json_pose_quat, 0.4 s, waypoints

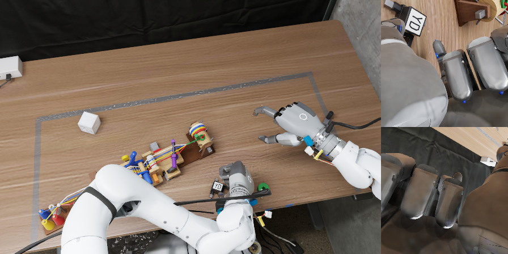R 481 -210 226, 43 45 -78, -86 -7 -51, 57, tips -69 -129 234, -66 -198 235, -30 -145 134, -9 -147 131, 10 -153 122. L 379 -86 64, 38 52 -77, 84 -55 4, 46, tips -65 141 225, -64 197 226, -30 153 127, -9 155 123, 10 160 115. Camera 47 80 1131, 46 -9 -88, -19 -98 0
{"right": {"position": [0.481, -0.210, 0.226], "rotation": [0.330, -0.731, 0.597, -0.023], "gripper": 0.057, "thumb": [-0.069, -0.129, 0.234], "index": [-0.066, -0.198, 0.235], "middle": [-0.030, -0.145, 0.134], "ring": [-0.009, -0.147, 0.131], "little": [0.010, -0.153, 0.122]}, "left": {"position": [0.379, -0.086, 0.064], "rotation": [0.146, -0.824, -0.453, -0.309], "gripper": 0.046, "thumb": [-0.065, 0.141, 0.225], "index": [-0.064, 0.197, 0.226], "middle": [-0.030, 0.153, 0.127], "ring": [-0.009, 0.155, 0.123], "little": [0.010, 0.160, 0.115]}}

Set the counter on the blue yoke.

{"right": {"position": [0.480, -0.210, 0.225], "rotation": [0.329, -0.734, 0.594, -0.023], "gripper": 0.060, "thumb": [-0.069, -0.130, 0.234], "index": [-0.065, -0.197, 0.235], "ring": [-0.009, -0.147, 0.130]}, "left": {"position": [0.379, -0.084, 0.062], "rotation": [0.149, -0.823, -0.453, -0.308], "gripper": 0.048}}
